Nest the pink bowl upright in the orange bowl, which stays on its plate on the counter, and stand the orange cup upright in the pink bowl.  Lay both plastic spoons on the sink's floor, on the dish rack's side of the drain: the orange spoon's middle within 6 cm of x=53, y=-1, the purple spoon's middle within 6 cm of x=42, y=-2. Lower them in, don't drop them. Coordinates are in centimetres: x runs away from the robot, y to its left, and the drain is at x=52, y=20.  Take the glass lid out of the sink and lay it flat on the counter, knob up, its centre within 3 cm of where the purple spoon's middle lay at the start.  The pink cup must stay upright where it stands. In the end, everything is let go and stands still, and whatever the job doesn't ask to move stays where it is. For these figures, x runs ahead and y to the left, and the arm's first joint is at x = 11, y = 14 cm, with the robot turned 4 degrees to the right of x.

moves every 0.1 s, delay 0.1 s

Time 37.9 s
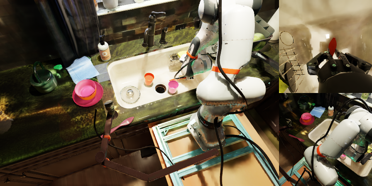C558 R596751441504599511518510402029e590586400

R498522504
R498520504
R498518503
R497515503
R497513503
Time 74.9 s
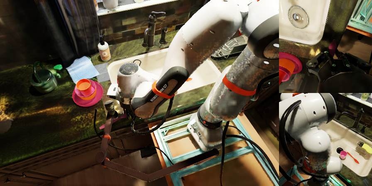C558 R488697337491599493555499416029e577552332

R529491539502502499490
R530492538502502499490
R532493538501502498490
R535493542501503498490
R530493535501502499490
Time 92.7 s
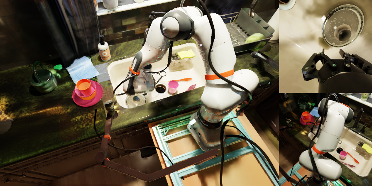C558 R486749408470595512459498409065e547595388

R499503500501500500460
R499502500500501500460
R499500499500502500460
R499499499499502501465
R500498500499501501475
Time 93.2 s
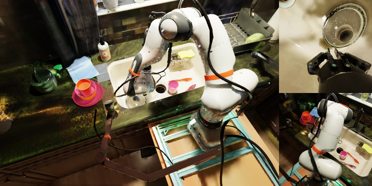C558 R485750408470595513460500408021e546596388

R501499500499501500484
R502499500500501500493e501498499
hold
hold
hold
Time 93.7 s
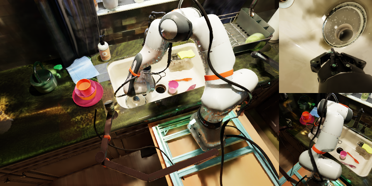C558 R485750408470594513458499409001e546596387

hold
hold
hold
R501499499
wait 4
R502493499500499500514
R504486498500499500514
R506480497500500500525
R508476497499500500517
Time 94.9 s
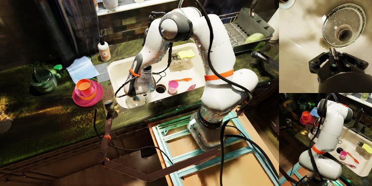C558 R486749408470594513459500409014e546595387

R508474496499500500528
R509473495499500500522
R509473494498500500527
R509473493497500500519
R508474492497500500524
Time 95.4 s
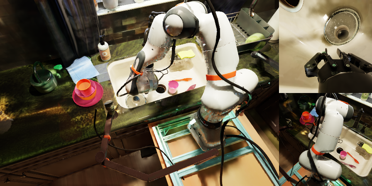C558 R488741408470594515459501409051e549588384

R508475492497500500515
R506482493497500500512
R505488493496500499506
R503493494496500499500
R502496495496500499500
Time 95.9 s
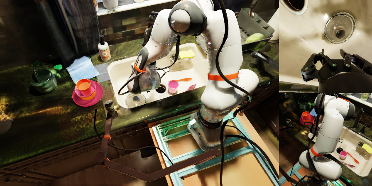C558 R490735407469594515459502409070e552582381

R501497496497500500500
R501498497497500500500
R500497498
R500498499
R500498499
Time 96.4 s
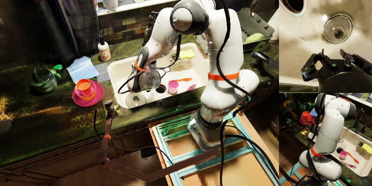C558 R490735406470594513458499409070e553581381

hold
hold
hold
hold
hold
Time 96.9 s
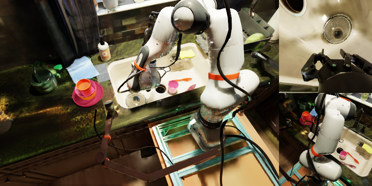C558 R490734405469594512459499409070e554580381

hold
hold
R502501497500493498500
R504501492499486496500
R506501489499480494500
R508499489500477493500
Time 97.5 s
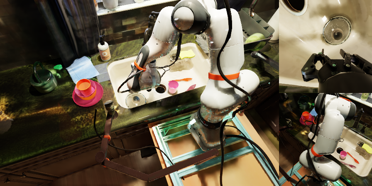C558 R491735404471595509466499406070e554580381

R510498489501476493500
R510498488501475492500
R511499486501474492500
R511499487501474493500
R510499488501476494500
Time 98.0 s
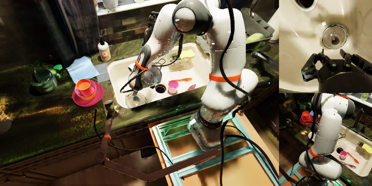C558 R494735399477597500495499400070e554577377

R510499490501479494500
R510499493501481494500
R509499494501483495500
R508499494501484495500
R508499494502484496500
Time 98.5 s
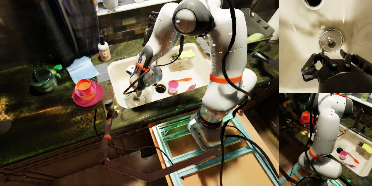C558 R497735394484598494520498402070e553575374

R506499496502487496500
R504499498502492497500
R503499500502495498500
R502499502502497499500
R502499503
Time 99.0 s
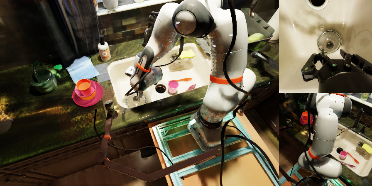C558 R498736392487599493531497405070e553574372

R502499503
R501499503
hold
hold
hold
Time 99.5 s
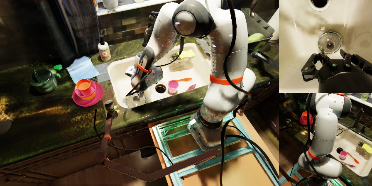C558 R499735393488599494533499406070e553574371

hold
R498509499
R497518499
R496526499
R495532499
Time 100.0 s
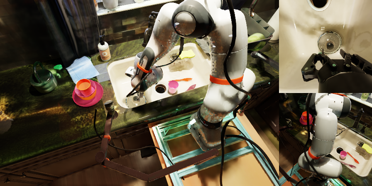C558 R499736392489599494533498406070e552574372

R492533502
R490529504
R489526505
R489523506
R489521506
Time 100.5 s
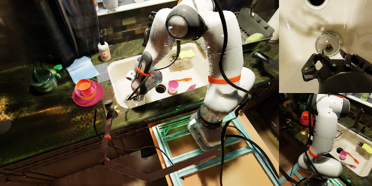C558 R500743391490599493533497406070e548579374

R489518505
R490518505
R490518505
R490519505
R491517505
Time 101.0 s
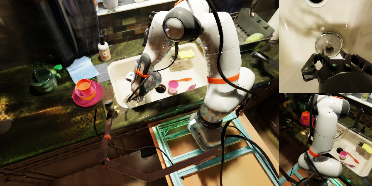C558 R499746391489599493533497406070e547582376

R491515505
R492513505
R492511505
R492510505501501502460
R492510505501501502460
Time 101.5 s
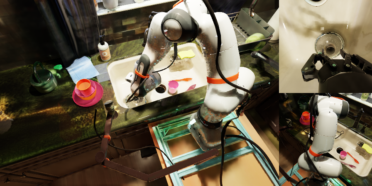C558 R499748391489599493533497406067e545584377

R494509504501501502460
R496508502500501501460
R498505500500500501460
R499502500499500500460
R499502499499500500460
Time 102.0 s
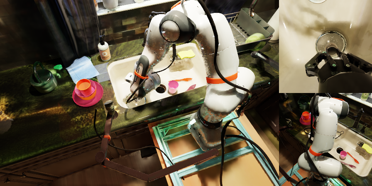C558 R497750392488599494532499405042e545585378

R499502499499500500460
R500502499
R500502499
R500502499
R500502499
R500502499
R500502498
R500502498
R500502498
R500502498
R500502498
R500502498
R500502498
R502490499
R504477499
R504459495
R504440491
R505419488500503501490
R509428487500503501490
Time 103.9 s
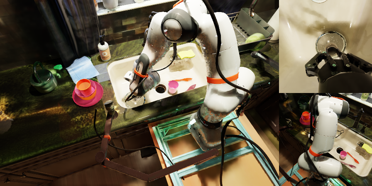C558 R495745393487599495532499405042e547582376

R513421486501506502490
R517417485502509503490
R517410484502511503490
R517427486502508502490
R515425481503509503490
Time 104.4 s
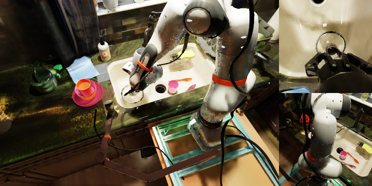C558 R493721391481598499524503403042e559566363

R513423476503511504490
R506422465501505504490
R501419456499498504490
R504438463499496503490
R503452462499491502490
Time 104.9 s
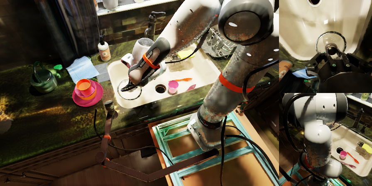C558 R489698384475597501517506402042e573555345

R503465461498487502490
R500471457497484502490
R500477464497487502490
R498479462497487502490
R496480458497486502490
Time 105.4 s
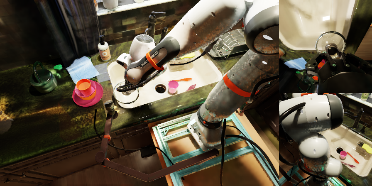C558 R486689371473596496529504404042e581552334

R493480452496485503490
R494481459496488503490
R494483458497489504490
R494485456497489504490
R494486451497488505490
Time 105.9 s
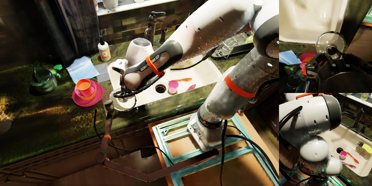C558 R482686357472596489541502409042e583551331

R496487459497490504490
R496488458497491504490
R496490458498491504490
R495491452497490505490
R496491461498492505490
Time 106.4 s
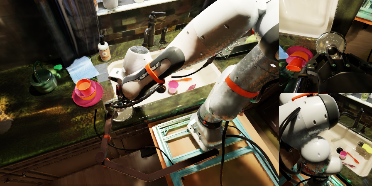C558 R479686342472594483550500414042e583551329

R495497465499492505490
R494503470499493505490
R494506473499494505490
R494511479499495504490
R492512486500496503490
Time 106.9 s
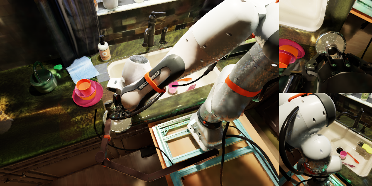C558 R478688329470593479556500417042e581552329

R492511491500497502490
R492508494500498502490
R492505494499498503490
R494505494500498503490
R495506494
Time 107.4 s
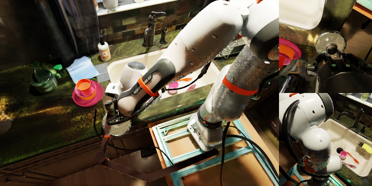C558 R475692327469593478557500418042e575553331

R496506494
R496507494
R498505495
R500502496
R501500497
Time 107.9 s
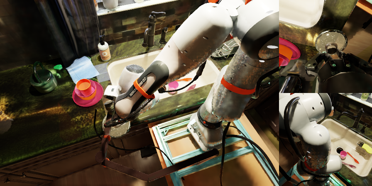C558 R473695326469593479557500418042e571554332

R503500497
R503500497
R503500497
R503500497
R503500498
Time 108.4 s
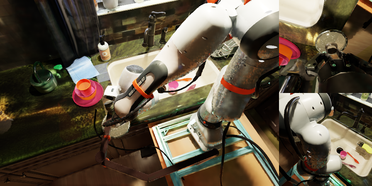C558 R473695325468592478558501418042e570554333

R503500499
R503500499
R503500500
R503500500
R503500500500500499524
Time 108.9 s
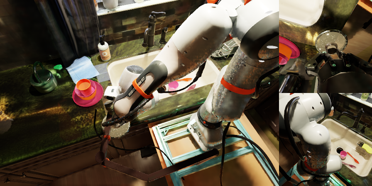C558 R473695325468592478559501419042e570554332

R503500500500500499524
R503500500500500499524
R503499500500500499517
R501499501500500500508
R501498501
